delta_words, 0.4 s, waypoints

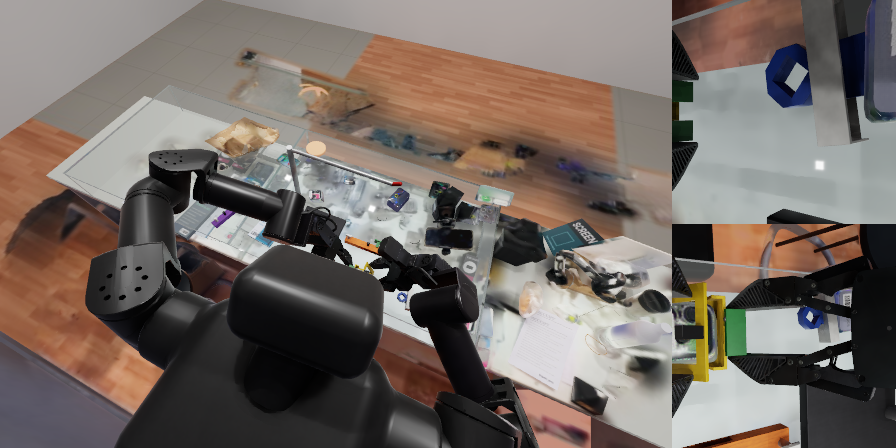R 101 822 305, -54 80 27, 44 0 90, 52. L 30 875 335, 45 87 -21, 42 0 91, 42. Camera 894, 0 86 51, 100 0 0

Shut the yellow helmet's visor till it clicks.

R left 34 down 26 away 13 tipnear 6 ccw 1 tipright 14 open 1 L right 0 tipaway 0 close 42
